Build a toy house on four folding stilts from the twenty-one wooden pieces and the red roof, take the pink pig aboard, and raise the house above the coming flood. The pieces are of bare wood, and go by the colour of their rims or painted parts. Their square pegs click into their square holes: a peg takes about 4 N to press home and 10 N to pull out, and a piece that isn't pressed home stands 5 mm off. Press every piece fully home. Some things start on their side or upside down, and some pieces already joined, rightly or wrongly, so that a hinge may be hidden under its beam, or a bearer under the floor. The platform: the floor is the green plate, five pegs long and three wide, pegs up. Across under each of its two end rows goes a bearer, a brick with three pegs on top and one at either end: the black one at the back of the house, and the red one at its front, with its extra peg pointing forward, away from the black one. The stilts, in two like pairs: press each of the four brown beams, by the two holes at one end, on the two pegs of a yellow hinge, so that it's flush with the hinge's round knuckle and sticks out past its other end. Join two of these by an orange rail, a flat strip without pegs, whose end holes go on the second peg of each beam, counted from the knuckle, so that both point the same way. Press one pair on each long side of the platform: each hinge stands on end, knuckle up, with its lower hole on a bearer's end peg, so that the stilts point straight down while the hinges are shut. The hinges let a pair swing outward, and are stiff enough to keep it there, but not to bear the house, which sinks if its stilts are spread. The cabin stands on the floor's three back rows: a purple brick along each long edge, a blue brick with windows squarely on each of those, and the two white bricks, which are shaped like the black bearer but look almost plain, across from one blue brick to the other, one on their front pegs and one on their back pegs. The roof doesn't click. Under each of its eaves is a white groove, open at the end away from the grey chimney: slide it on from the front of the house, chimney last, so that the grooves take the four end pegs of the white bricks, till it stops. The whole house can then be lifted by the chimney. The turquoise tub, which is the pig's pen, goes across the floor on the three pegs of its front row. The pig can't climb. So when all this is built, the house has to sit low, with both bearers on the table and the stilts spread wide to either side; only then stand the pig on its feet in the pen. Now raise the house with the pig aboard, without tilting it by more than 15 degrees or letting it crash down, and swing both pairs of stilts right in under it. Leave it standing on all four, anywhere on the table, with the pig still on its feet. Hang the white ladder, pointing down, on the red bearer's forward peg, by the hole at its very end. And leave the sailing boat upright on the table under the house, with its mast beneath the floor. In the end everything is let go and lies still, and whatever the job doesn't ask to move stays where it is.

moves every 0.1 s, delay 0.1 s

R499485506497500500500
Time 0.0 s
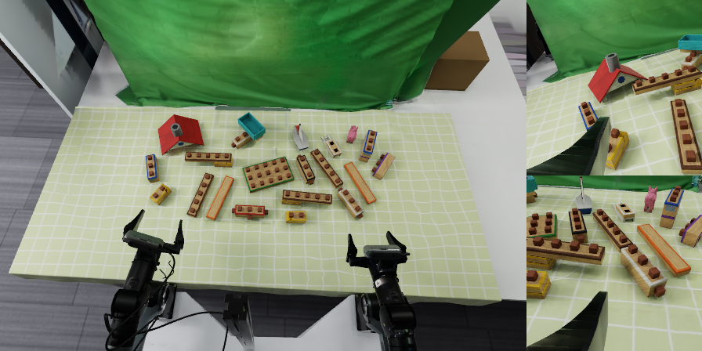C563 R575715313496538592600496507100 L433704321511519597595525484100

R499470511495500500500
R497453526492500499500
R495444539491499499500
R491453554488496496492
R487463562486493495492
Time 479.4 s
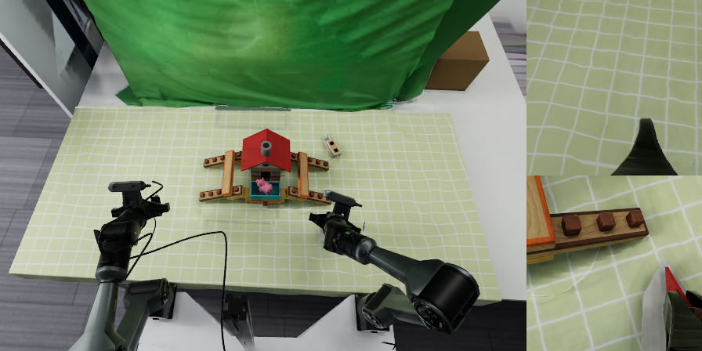C563 R555730330516586549595500469006 L421709336493574567599499512044

hold
hold
R499503501
R499507501
R499510500499501501494
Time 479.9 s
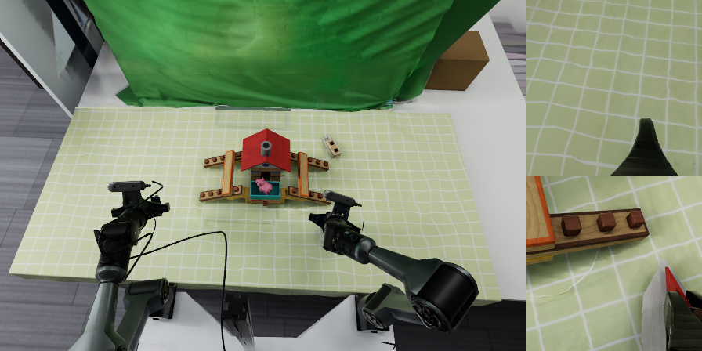C563 R555731330516586549595499470006 L421709336493574567599499512044

R500511498
R501508498
R501504498
R501504498
R502504498
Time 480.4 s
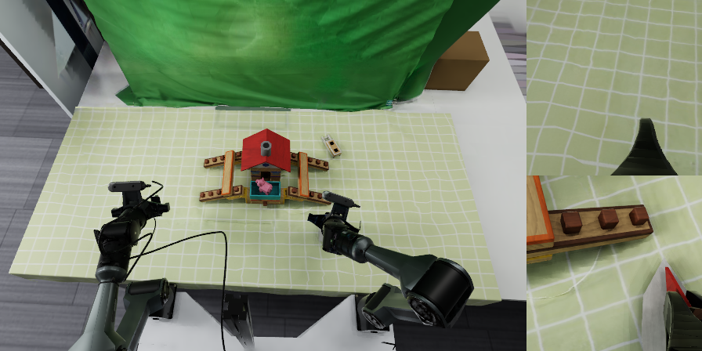C563 R555733330516586549595500469006 L421709336493574567599499512044

R502504498
R502504498
R502504498
R502503498
R502503498499500499515
R502503498499500499515
R501502498499500499510
hold
R498482496
R497466490501501501500
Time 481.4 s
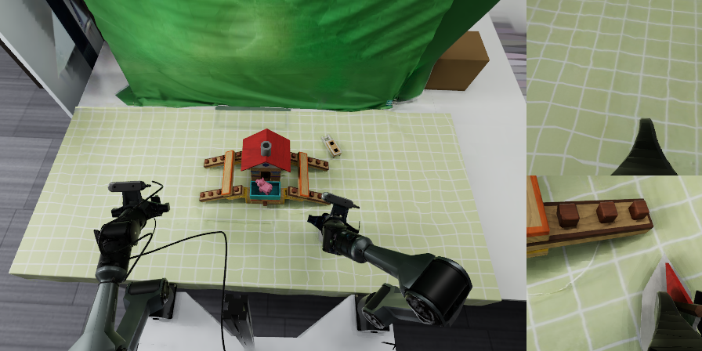C563 R555734329516586548595499470019 L421709336493574567599499512044

R485447502505500506500
R474436516508499511500
R468445538503491508507
R468458553496485503507
R476477566492478499509
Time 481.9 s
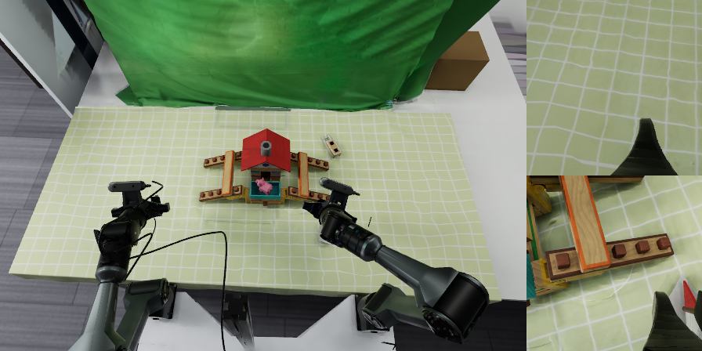C563 R547715336507585553596508473024 L421709336493574567599499512044

R482490572491475497506
R492495576495474498509
R497495579500474500507
R506493580505475501509
R513492580508476501507
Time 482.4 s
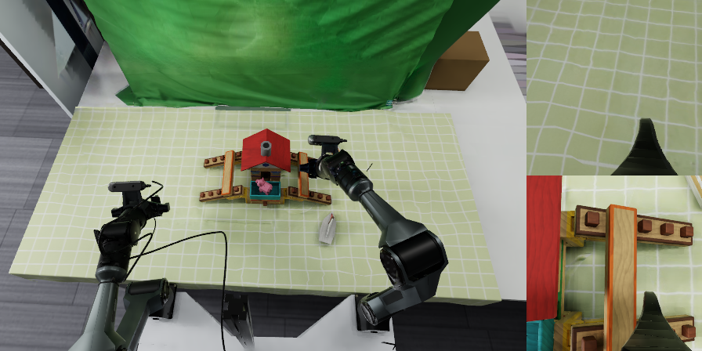C563 R545714366495590543600503504038 L421709336493574567599499512044

R522490578512479501510
R528489576514480500507
R535496568514482499509
R540504562513484497506
R529520535506489498506
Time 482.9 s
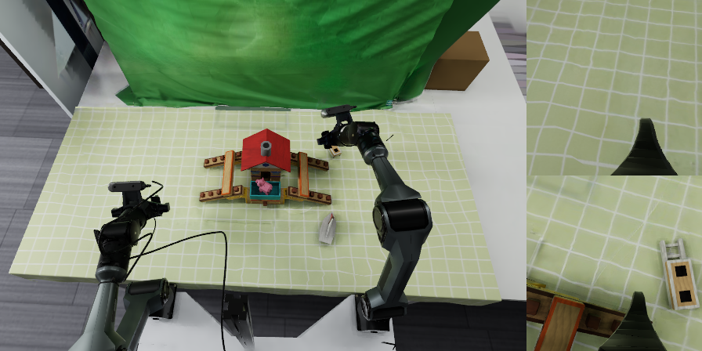C563 R558717396484585549595500531053 L421709336493574567599499512044

R517531511499493499500
R503529502497497500500
R496525503
R495512505
R495501506503499501500
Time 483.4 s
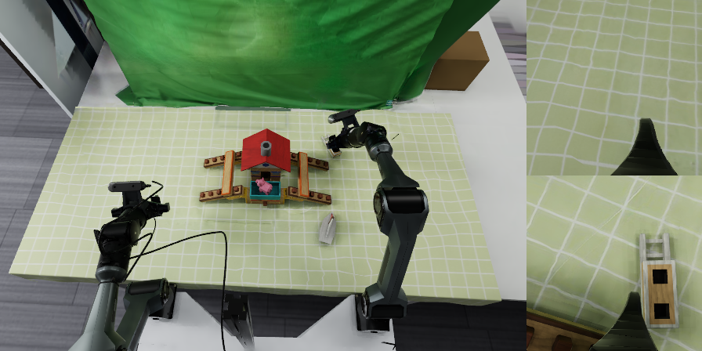C563 R565731400482587545592499538057 L421709336493574567599499512044

R495494505503499502500
R495492505503499502500
R496492505503500501500
R497492505
R497493504
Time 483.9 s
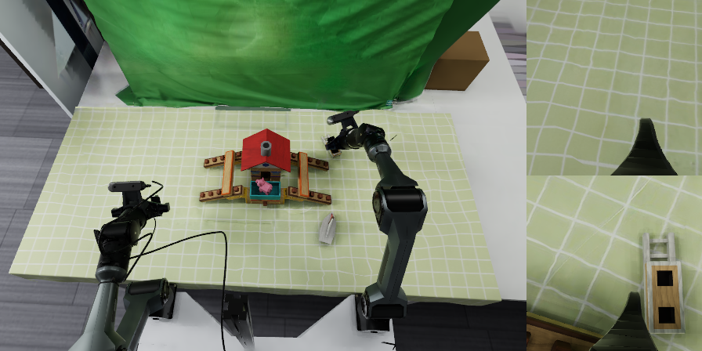C563 R565732400481587545592500539057 L421709336493574567599499512044

R498494503
R498494503
R499495502
R499495501
R499496501
R500497501
R500497501
R500498500
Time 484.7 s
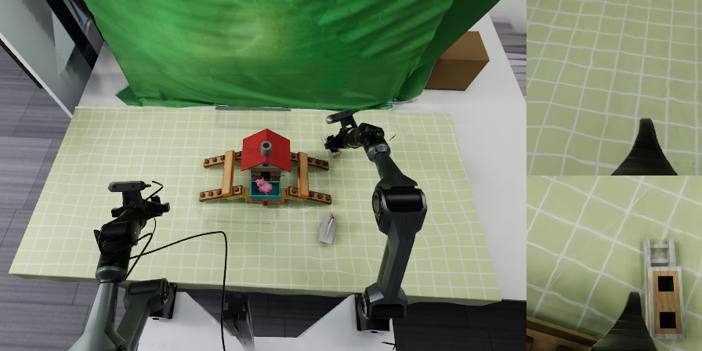C563 R564731401481586547592499539057 L421709336493574567599499512044

hold
hold
hold
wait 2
R498510503
R497518507
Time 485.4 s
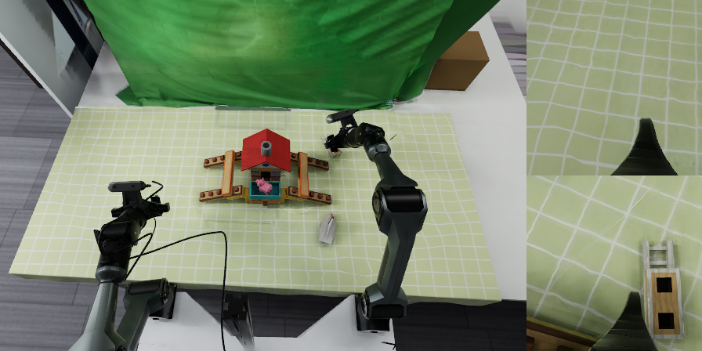C563 R564730401481586547592499539057 L421709336493574567599499512044

R496525509
R496531509
R496530508
R496526507
R497520506
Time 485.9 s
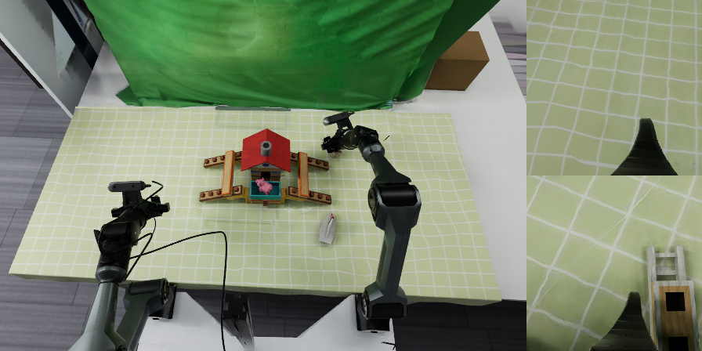C563 R562738405481586548592499538057 L421709336493574567599499512044

R498516505
R499511503499499500493
R500508501499499500493
R500507500
R501507499
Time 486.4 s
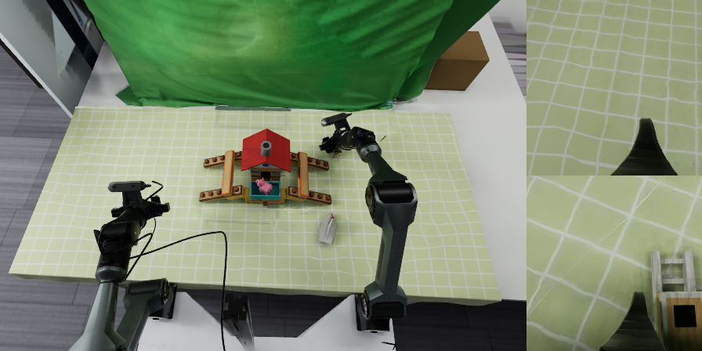C563 R562741406481586548592499538051 L421709336493574567599499512044

R501507499
R501507499
R501507499499500500460
R501504499499500500460
R501502500500500500464
